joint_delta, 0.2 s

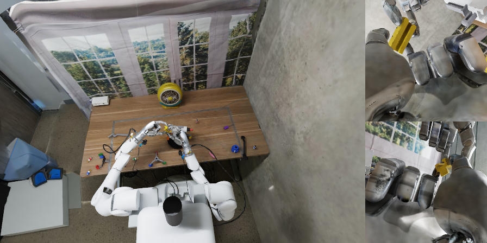R joints -70 -11 -24 -101 2 34 -6, 462 26 312, 23 91 35, -96 26 -5, 23, tips -36 -149 237, -35 -181 238, -11 -149 138, 8 -150 135, 27 -154 126. L joints 54 43 17 -103 -27 -27 -25, 461 38 337, -27 -96 -9, 96 -27 7, 34, tips -54 146 233, -53 187 233, -27 152 133, -6 155 129, 17 164 122. Camera -182 -35 1406, 55 -3 -84, -7 -100 -1

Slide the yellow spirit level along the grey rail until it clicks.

R500500500500500500500477r500500500 L500501497507492495495503t500501500i500499500
